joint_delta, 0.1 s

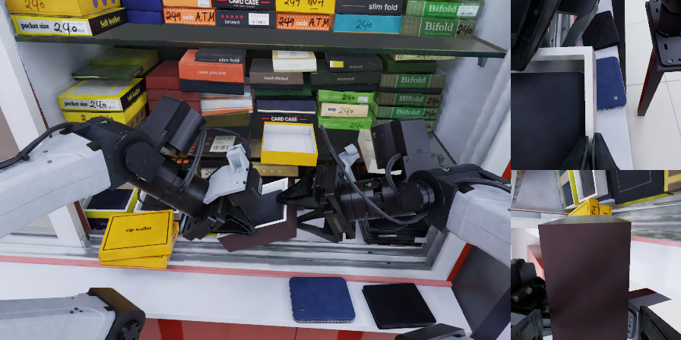R joints 21 48 40 -32 -48 46, 177 -29 199, 22 87 -43, 10 -46 -88, 60. L joints -27 48 47 -53 39 53, 139 39 187, 12 -77 -63, -99 -2 -17, 4. Camera -228 -1 538, 83 7 -55, 10 -99 2

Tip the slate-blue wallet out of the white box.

R498499496515510510493 L500500500500500500498
